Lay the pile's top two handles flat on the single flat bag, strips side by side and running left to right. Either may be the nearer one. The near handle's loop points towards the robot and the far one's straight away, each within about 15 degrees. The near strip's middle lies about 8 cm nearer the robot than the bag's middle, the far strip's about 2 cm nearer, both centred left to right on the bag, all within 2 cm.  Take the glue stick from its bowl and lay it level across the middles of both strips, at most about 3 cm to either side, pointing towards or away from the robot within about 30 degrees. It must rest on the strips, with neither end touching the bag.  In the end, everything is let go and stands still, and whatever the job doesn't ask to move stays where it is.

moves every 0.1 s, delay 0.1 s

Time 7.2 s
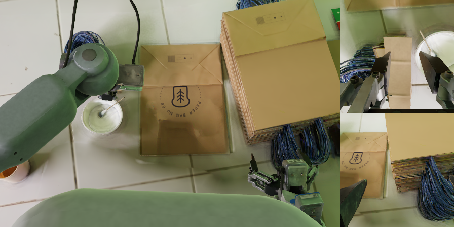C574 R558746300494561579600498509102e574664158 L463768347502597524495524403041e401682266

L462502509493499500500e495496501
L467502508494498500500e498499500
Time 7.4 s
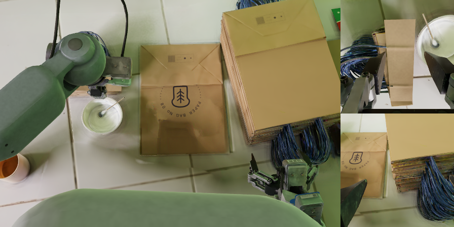C574 R558746300494561579600498509102e574664158 L456768349502598519495519402049e399680267

L476502505496498500500
L488502502
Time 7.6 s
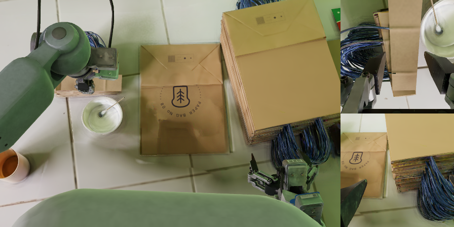C574 R558746300494561579600498509102e574664158 L450769351502599515496516401049e399680267

L495500502
hold
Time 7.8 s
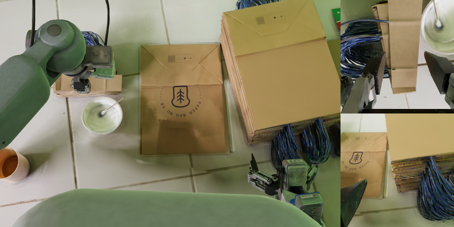C574 R558746300494561579600498509102e574664158 L448769351501599515496515401049e398680267

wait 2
L499509501
L498517501
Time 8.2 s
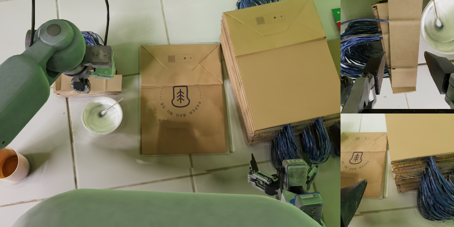C574 R558746300494561579600498509102e574664158 L448769351501599515496515401049e398680267

L498519501
L499518500
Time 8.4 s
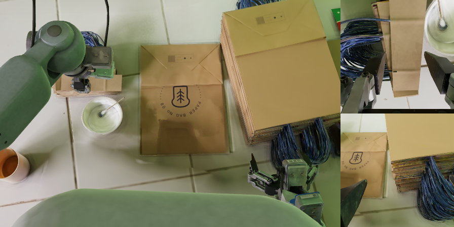C574 R558746300494561579600498509102e574664158 L448773352501599515496515401049e400681267

L500513500
L500510499
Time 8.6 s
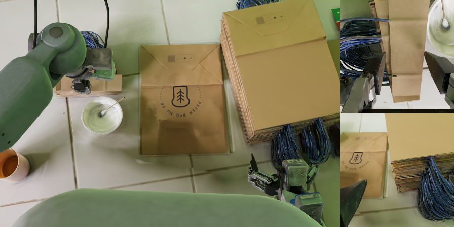C574 R558746300494561579600498509102e574664158 L447775352501599515496515401049e401681267

L500507499
L500505499
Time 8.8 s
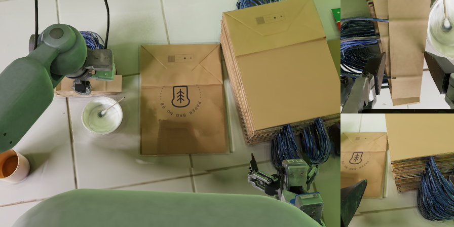C574 R558746300494561579600498509102e574664158 L447777353501599515497515401049e401682267

L500503499
L501502499e505505497
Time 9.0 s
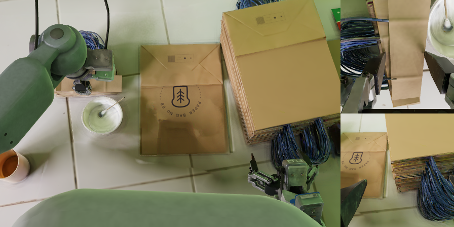C574 R558746300494561579600498509102e574664158 L447778353501599515497515401049e402682267

L501501499500500500481e505505497
L501501498499499500481
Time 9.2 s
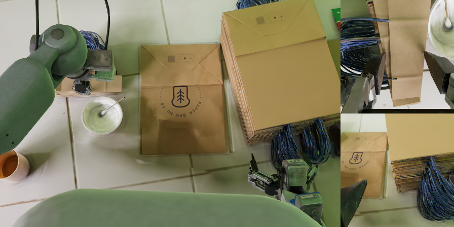C574 R558746300494561579600498509102e574664158 L447778353501599515496515401047e402683267

L500501499500500500487
hold
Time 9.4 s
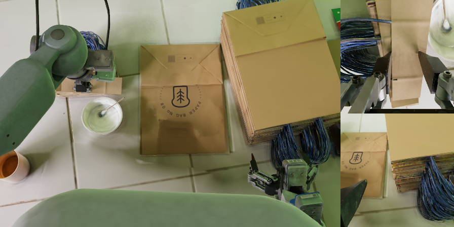C574 R558746300494561579600498509102e574664158 L448778352501599514497514401033e403683266

hold
hold
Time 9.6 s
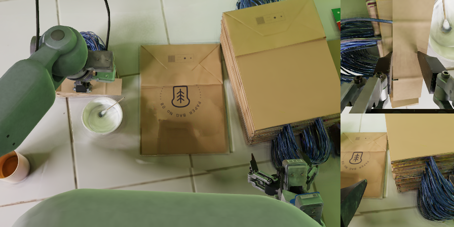C574 R558746300494561579600498509102e574664158 L447778352501599514497514401031e403683266

hold
L500494500
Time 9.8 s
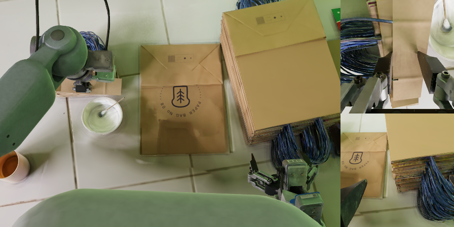C574 R558746300494561579600498509102e574664158 L447778352501599514497514401031e403683266

L500489500
L500484501
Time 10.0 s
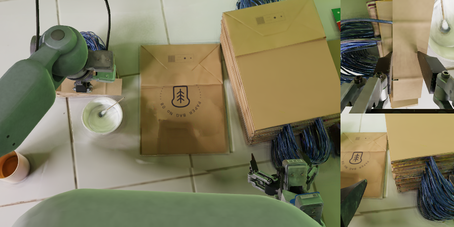C574 R558746300494561579600498509102e574664158 L448777352502599514496514401031e402683266

L500482502
L500487503
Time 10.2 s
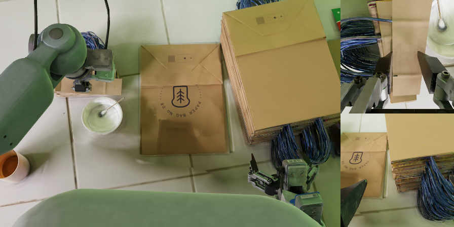C574 R558746300494561579600498509102e574664158 L448774351501599514496514401031e401682266

L500495503
hold
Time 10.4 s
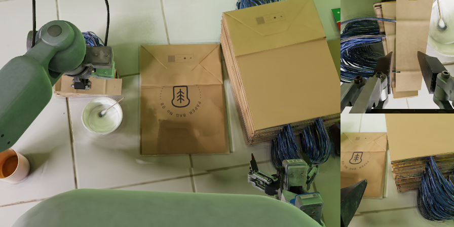C574 R558746300494561579600498509102e574664158 L448772352502599514496514401031e401682266

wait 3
L505499499499500496504
L511499498497501491500
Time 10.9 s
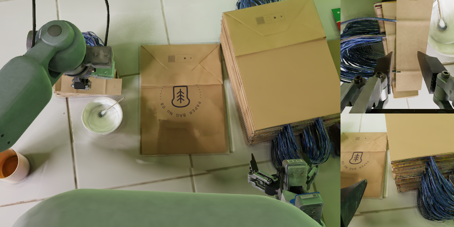C574 R558746300494561579600498509102e574664158 L449772352503599514496514401032e401682266

L517499496496503484513
L521500495495503479511
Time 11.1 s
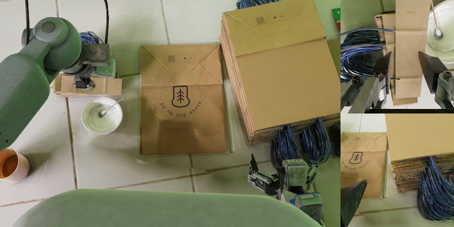C574 R558746300494561579600498509102e574664158 L453771351512599511495512401036e401682266

L517501495495502481515
L514501496496501484509
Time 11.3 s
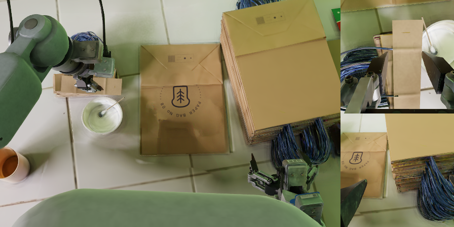C574 R558746300494561579600498509102e574664158 L457771350527596507494509401045e400683264

L513501497497500488509e498498500
L508502497498500491505e497497502
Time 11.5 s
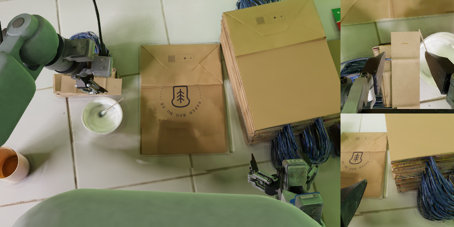C574 R558746300494561579600498509102e574664158 L461771349538592504494507400051e401683264

L502502499499501496500
L498502500
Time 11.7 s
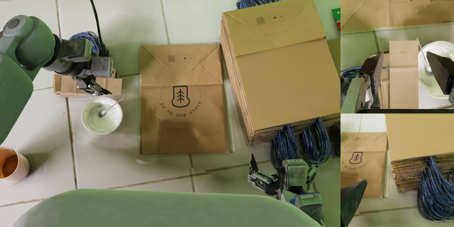C574 R558746300494561579600498509102e574664158 L462771349543590503494506400055e400682264

hold
hold
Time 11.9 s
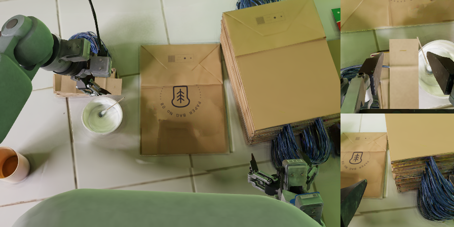C574 R558746300494561579600498509102e574664158 L462771349543590503494506400055e400682264

hold
L503507500
L507514500
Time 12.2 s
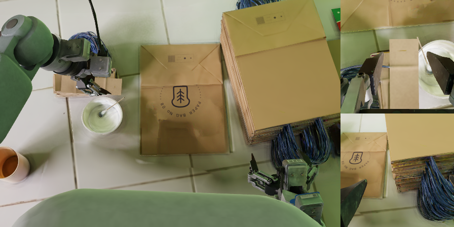C574 R558746300494561579600498509102e574664158 L462772349543590503494506400055e400682265

L509517499
L507516499
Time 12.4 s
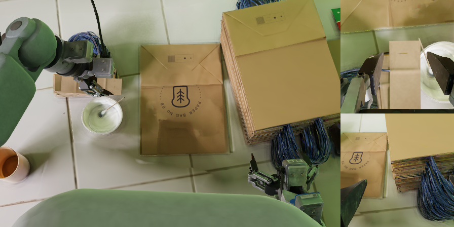C574 R558746300494561579600498509102e574664158 L464775349543590503494506400055e402683265

L504511500
L503508500
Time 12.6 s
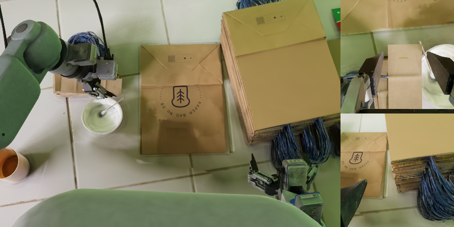C574 R558746300494561579600498509102e574664158 L465777349543590503494506400055e403684265

L502504501
L502503500
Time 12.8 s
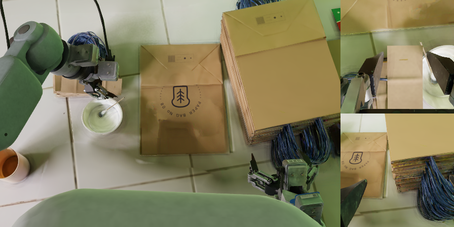C574 R558746300494561579600498509102e574664158 L465779349543590503494506400055e404684266

L501501500500500500475
L501501500500500500475
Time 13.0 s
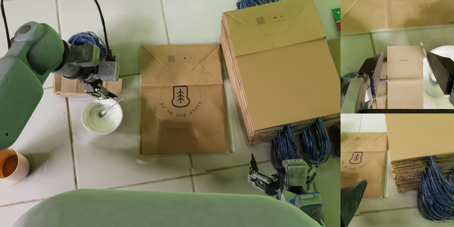C574 R558746300494561579600498509102e574664158 L466779349543590503494506400051e404685266

L500501500500500500483
L501500500500501500488
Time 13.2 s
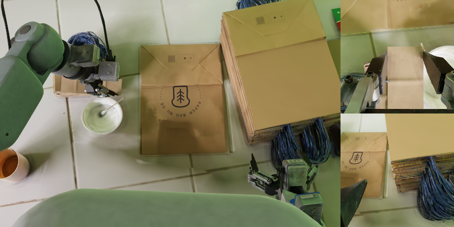C574 R558746300494561579600498509102e574664158 L466779349543590503494506400043e405685266

L501500500500500500488
L500500500500500500488
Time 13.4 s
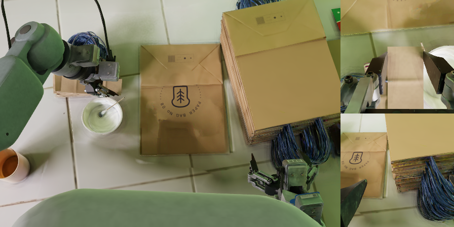C574 R558746300494561579600498509102e574664158 L466779349543590503494506400043e405684266

L500497500
L500494500
L500490500
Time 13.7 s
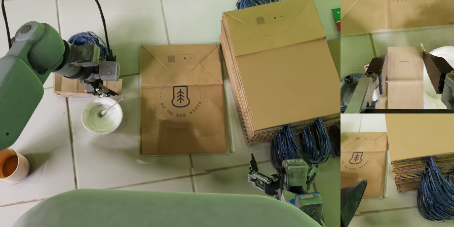C574 R558746300494561579600498509102e574664158 L466779349543590503494506400043e404684266

L500488500
L500491501
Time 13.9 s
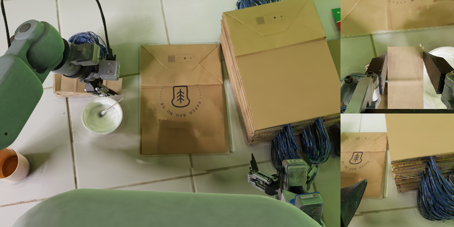C574 R558746300494561579600498509102e574664158 L466777349543590502494506400043e404684266

L500496500e495496501
hold
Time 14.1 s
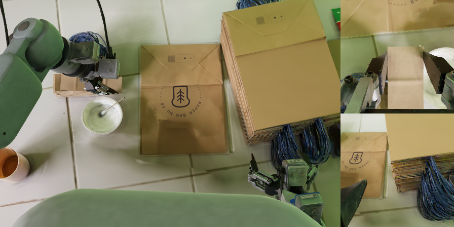C574 R558746300494561579600498509102e574664158 L466775349543590503494506400043e403684266

hold
hold
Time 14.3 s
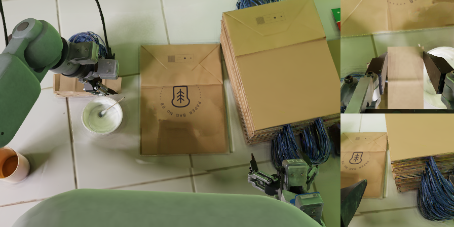C574 R558746300494561579600498509102e574664158 L466776349543590502494506400043e402683266

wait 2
L506491500
L511482499
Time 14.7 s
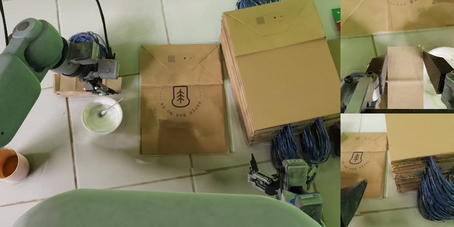C574 R558746300494561579600498509102e574664158 L466775349543590503494506400043e402683266

L531481497499500500490
L547485495498500500490
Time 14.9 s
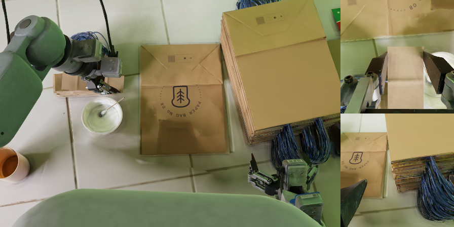C574 R558746300494561579600498509102e574664158 L469771349543590502495505400043e403683266

L564493492497500499490
L567501492497499500490
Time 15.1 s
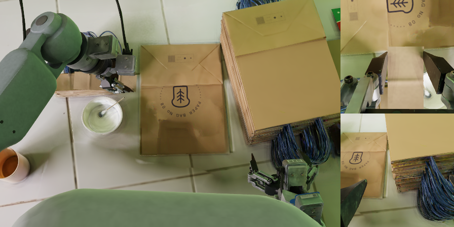C574 R558746300494561579600498509102e574664158 L480769348543590501496503400043e407685268

L567506491496499500490e537507518
L565508491496500500490e539505519
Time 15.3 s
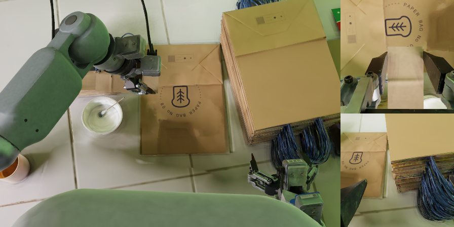C574 R558746300494561579600498509102e574664158 L494769346543590499497501400043e415687271

L559518493496499501490
L557528493496499500490
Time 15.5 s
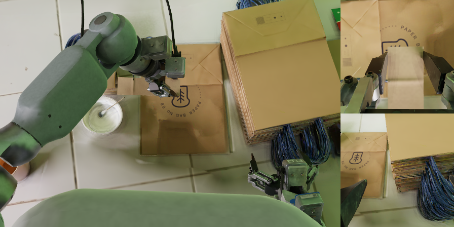C574 R558746300494561579600498509102e574664158 L507771345543590498497499400043e423688275

L540541493497499501490
L524549494497499501490
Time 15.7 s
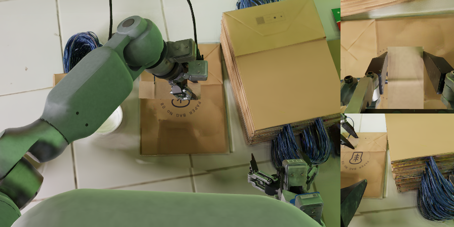C574 R558746300494561579600498509102e574664158 L519777343544590496498497400043e433689277

L509547496497499501490
L501541497
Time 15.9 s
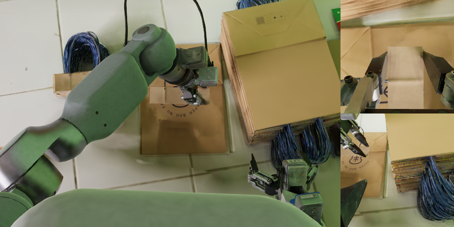C574 R558746300494561579600498509102e574664158 L524786343544590495498496400043e440690278

L498529498e511494510
L498521498e506494509
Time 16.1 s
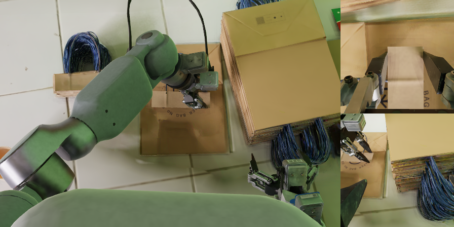C574 R558746300494561579600498509102e574664158 L525793342544590494498495400043e444689279

L496512500500500502514
L497505499500500501507
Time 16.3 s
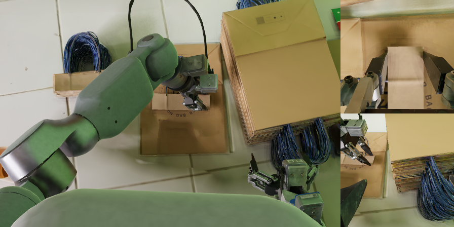C574 R558746300494561579600498509102e574664158 L524796342543590494499494400044e445688281

hold
hold
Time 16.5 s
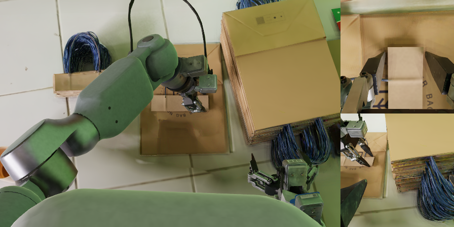C574 R558746300494561579600498509102e574664158 L524797343543590494499494400051e446688281

hold
hold
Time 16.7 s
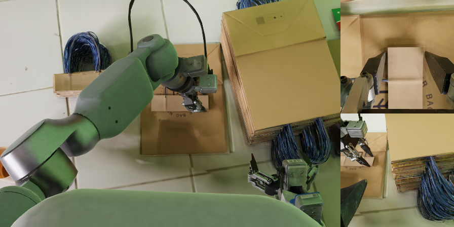C574 R558746300494561579600498509102e574664158 L524797342543590494499495400050e445688281

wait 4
L500490500
L500479500
L490464502501500502500
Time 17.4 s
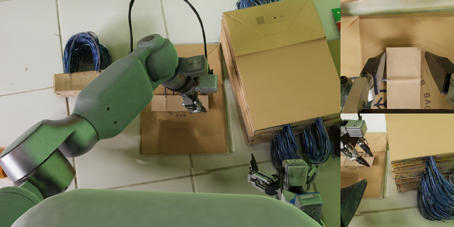C574 R558746300494561579600498509102e574664158 L524794342542590494499494400050e444688281

L480453504502500505500
L467450507504500507500
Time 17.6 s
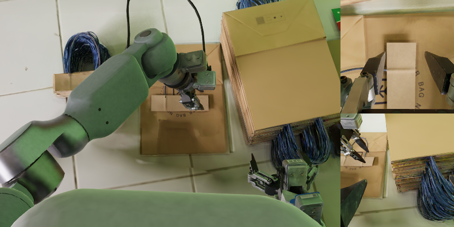C574 R558746300494561579600498509102e574664158 L520787342540592494500494400050e438688280

L461451508505500509500e456486506
L450464509505500510500e457484505
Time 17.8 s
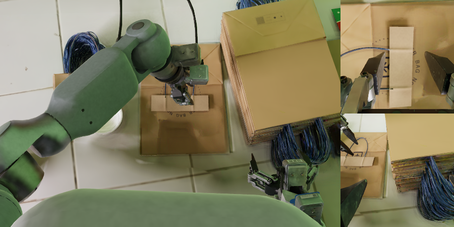C574 R558746300494561579600498509102e574664158 L512778343534594497501496400050e429686280

L444474510505500510500
L438487509504499510500
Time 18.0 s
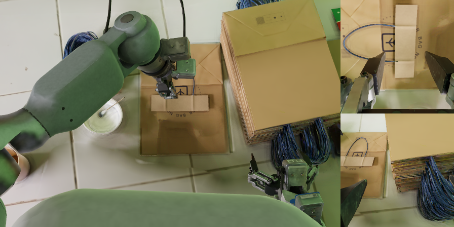C574 R558746300494561579600498509102e574664158 L500771345526596500501500400050e420683281

L438492509504499510500
L437494509503498511500
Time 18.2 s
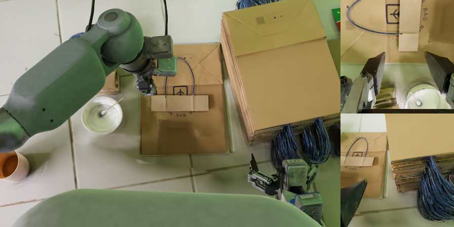C574 R558746300494561579600498509102e574664158 L487769347519598503502503400050e413680281

L437494509503498511500
L441496509503498509500e476491491
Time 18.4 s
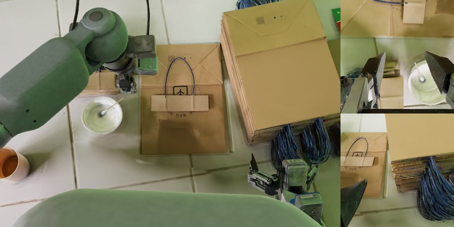C574 R558746300494561579600498509102e574664158 L474769349511599505503505400050e407677280

L444498507503498508500e479493489
L455502505501499505500
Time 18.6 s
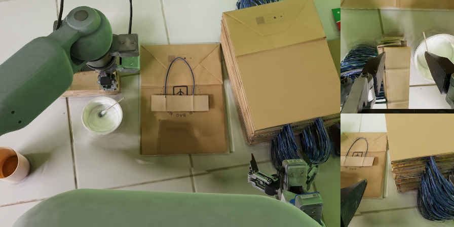C574 R558746300494561579600498509102e574664158 L462768351504600508504508400050e402675278

L462505505500499503500
L472506504
